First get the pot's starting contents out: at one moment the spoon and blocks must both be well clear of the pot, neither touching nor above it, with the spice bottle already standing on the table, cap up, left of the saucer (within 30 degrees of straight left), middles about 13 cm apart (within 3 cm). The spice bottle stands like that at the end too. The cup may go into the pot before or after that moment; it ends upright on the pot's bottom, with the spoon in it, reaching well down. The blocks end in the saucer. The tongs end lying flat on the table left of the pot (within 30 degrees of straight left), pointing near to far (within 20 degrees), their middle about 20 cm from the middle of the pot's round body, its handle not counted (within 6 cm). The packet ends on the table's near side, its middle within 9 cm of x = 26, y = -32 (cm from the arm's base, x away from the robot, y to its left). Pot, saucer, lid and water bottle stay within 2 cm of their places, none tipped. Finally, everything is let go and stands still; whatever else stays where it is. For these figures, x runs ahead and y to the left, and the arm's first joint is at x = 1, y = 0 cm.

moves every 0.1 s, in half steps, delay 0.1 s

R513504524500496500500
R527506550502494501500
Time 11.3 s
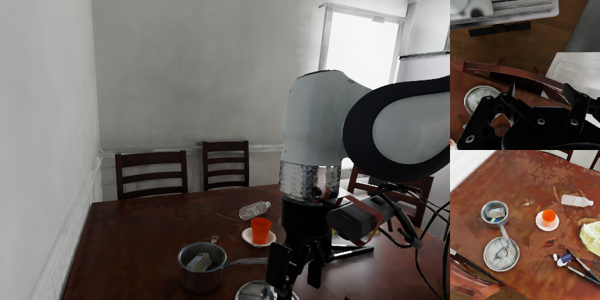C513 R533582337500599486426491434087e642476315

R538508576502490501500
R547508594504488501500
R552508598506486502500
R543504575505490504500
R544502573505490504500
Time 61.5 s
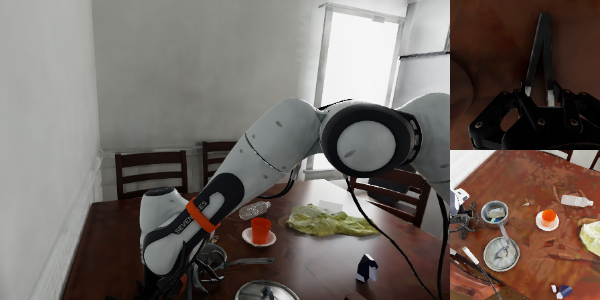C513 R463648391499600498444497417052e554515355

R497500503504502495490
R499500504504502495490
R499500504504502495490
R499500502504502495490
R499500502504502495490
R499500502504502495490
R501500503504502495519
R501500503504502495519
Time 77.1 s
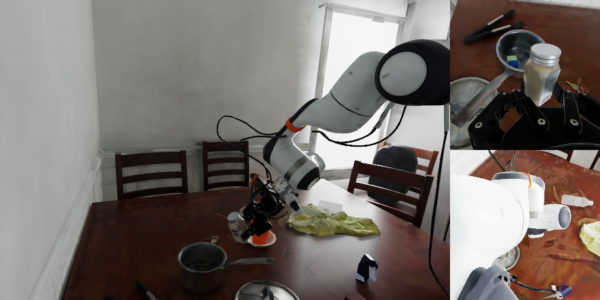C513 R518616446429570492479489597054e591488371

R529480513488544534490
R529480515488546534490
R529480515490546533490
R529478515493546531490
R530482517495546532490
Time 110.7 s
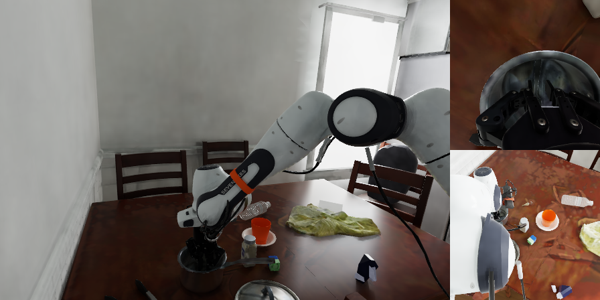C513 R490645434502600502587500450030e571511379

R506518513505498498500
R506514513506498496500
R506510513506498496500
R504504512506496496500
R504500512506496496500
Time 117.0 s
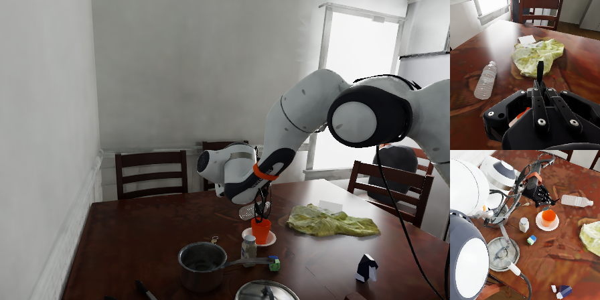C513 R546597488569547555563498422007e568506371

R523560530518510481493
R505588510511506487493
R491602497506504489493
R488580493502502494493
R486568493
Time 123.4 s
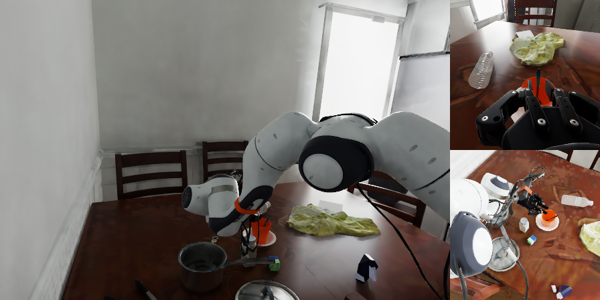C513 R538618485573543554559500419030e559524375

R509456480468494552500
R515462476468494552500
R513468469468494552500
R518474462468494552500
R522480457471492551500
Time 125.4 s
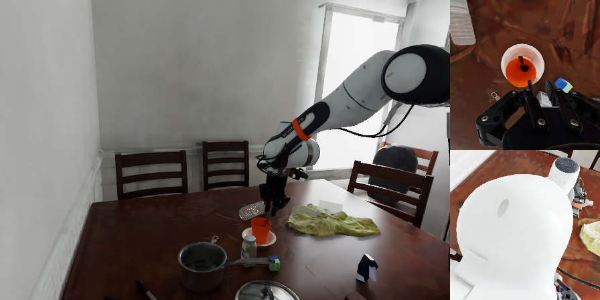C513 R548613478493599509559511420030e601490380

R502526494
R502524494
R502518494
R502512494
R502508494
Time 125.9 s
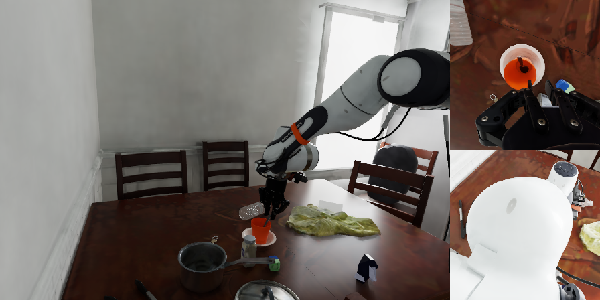C513 R548617478493599509559511420030e600491381

R502504494
R503504492
R503502492
R503500492
R502496494
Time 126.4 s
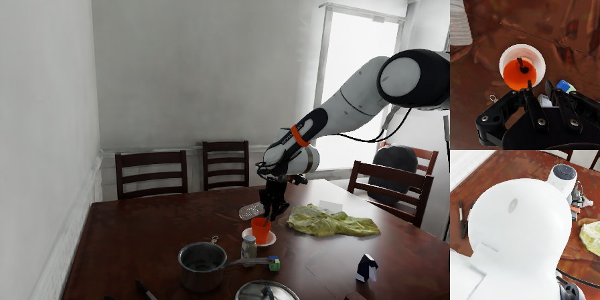C513 R548618478492599510559512420030e600491381

R502496494
R502496494
R502496494
R502496494
R501494496
R501494496
R501494496
R501494496
R501494496
R501494496
R503494497
R501496496
R501498496
hold
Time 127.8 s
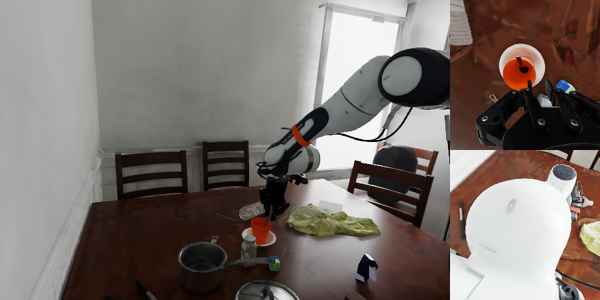C513 R548618477492599510559513420030e600491381

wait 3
R499518504
R500536506
R498552510
R497562514
R496560516
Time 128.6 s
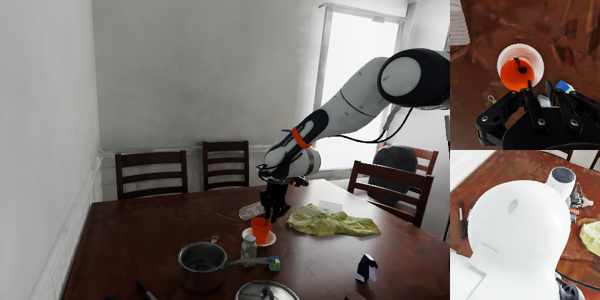C513 R549620476492599510559513420030e600491381

R496554518
R493546519
R492538521
R492532521
R492530523
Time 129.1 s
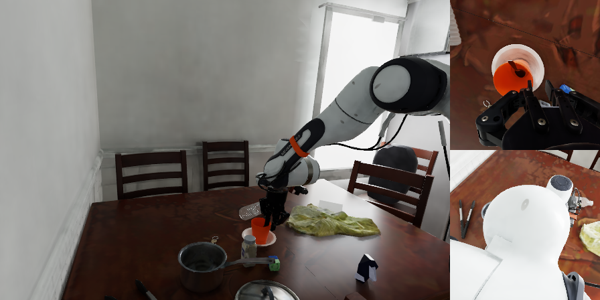C513 R549627476492599510558513420030e599495384

R492530523
R492532523
R492532523
R492528521
R492522521
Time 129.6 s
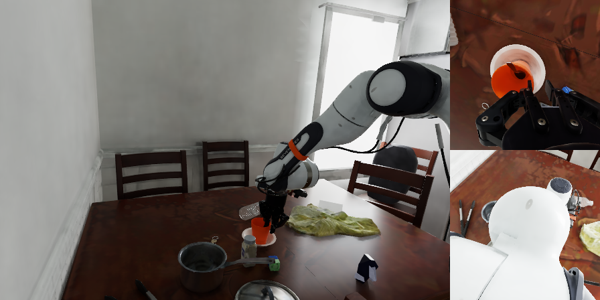C513 R549630477492599510558513420030e598496386

R493516519
R493514519
R493514519
R493514519
R493514519
R493514519
R494514517
R495514515
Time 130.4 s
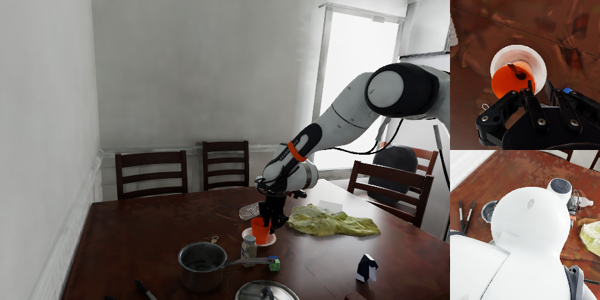C513 R548631478492599510558513420030e598497387

R496512511
R499508508
R500504506
R500502506
R501502504
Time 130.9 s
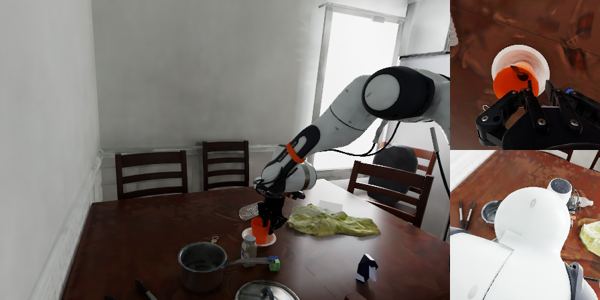C513 R548633479492599510558513420030e597498388

R501502504
R502502505
R502502505
R502502505
R502504505
R503504503
R503504503
R503504503
R503502503
R503502503
R503502503501498498470
R503502503501498498470
R503502503501500498472
R503502503501500498482
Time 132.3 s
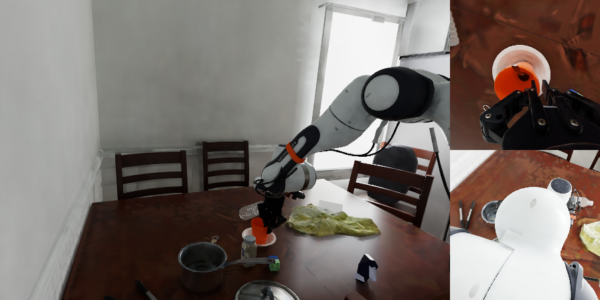C513 R548633479492599510559513420013e597499388

R501502503501500498492
R502502501501500498494
R502502501501500498494
R502502501501500498494
hold
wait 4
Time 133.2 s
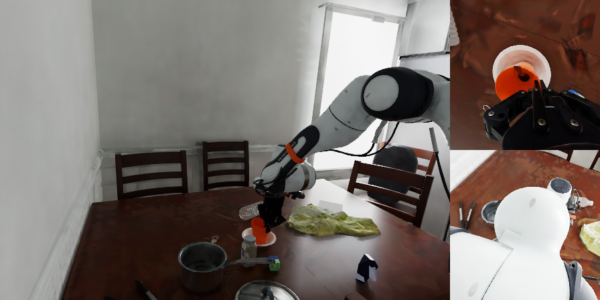C513 R548633479492599510559513420006e597499388

hold
hold
hold
R503474497
R504446495
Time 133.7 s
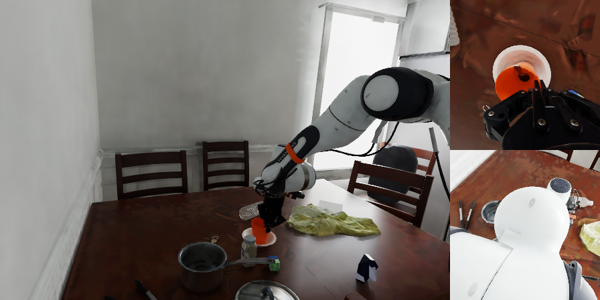C513 R548633479492599511559513421006e597498388

R503400492
R503356491498498499494
R494328481
R496360477
R490364469498500499494
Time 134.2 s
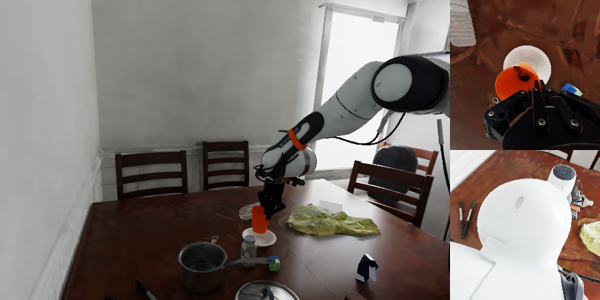C513 R547617481492599512559514421006e599493383

R470406449498502499494
R451434431496504499494
R436452417496506501494
R451470429
R456480427
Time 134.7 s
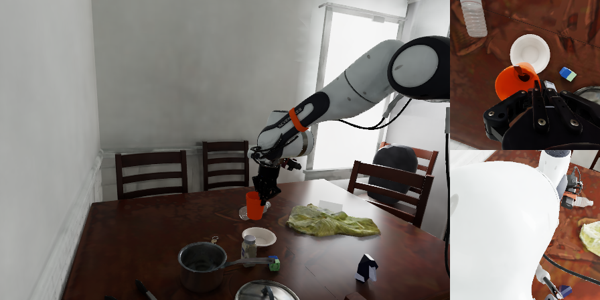C513 R538603475492599512558514419006e599487375

R459484426498504499494
R449486418498506499494
R458486429
R454484428500504500494
R454484428500506500494
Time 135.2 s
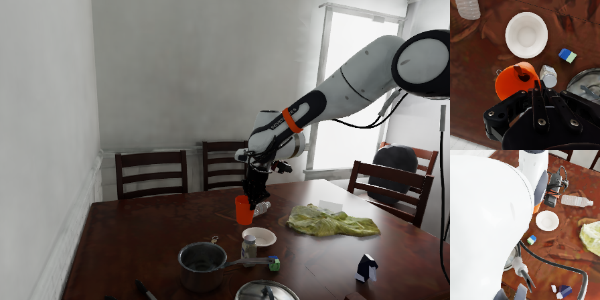C513 R528603464493599511555513418006e597486371

R447486423500506500494
R457484436
R454486432502504501494
R452486432502506501494
R446486425502506501494
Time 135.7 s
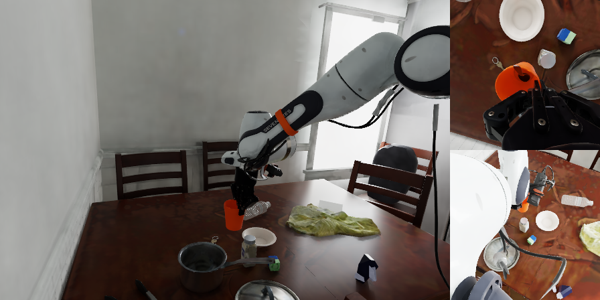C513 R517603454494599511553512416006e594485368

R457484437
R453484436501504503494
R453486436501504503494
R445486429501506503494
R455486441
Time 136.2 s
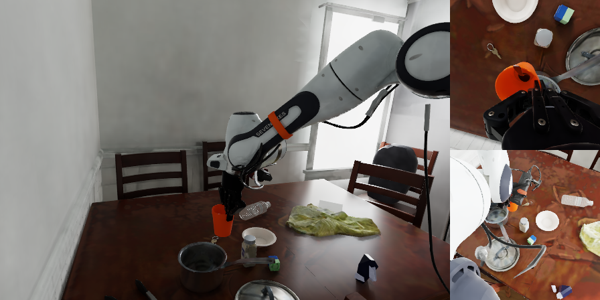C513 R507604444494599511550512414006e591485365

R450488439502504501494
R448488439500504500494
R439490433500506500494
R449490447
R455514454
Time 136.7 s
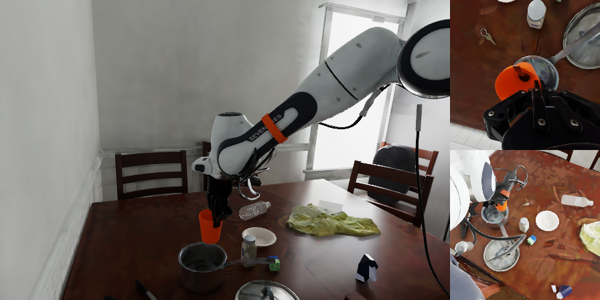C513 R497604433494599512547513413006e588486363

R461540460498504499494
R470546470
R478564479
R484576490
R491560497
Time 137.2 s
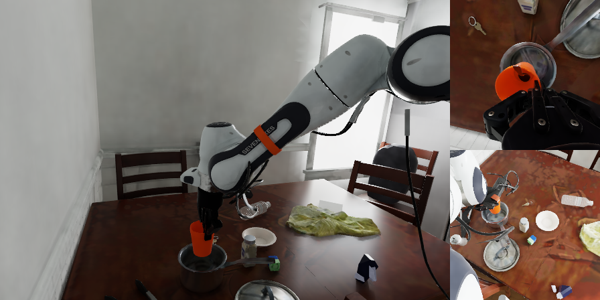C513 R491611426496599511545512412006e583489363

R496562499
R496556499
R496550499
R497540497
R497532497
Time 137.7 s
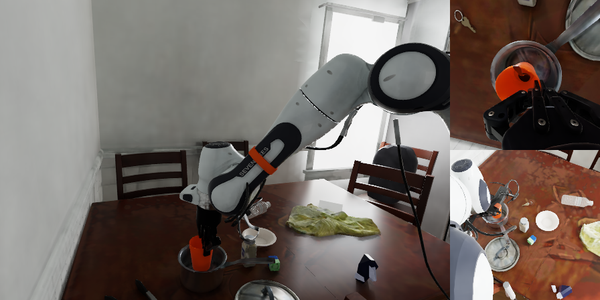C513 R491624426496599511545512411006e579494367

R497524497
R496518499
R496514499
R496512499
R496512499
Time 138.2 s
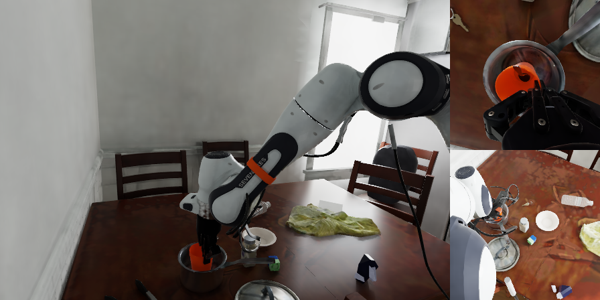C513 R491630426496599511545512411006e577496369

R496512499
R496510499
R496504499
hold
hold
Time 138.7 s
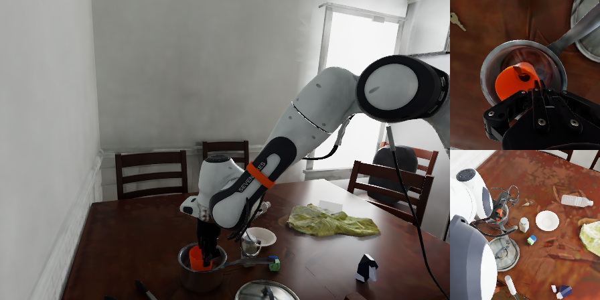C513 R491632426495599511545512412006e576497370

hold
hold
hold
hold
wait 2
R501500498500500500522
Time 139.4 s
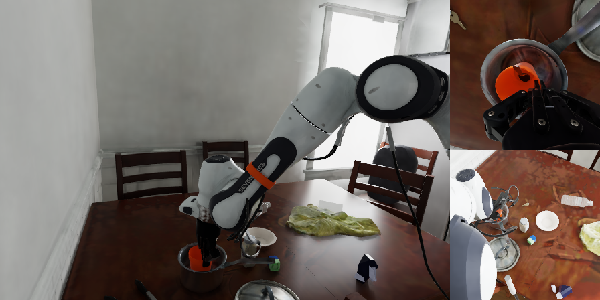C513 R491632426495599512545513412006e576497370

R501500498500500500522
R501500498500500500521
R502498501500500500512
R501494503
R501494503
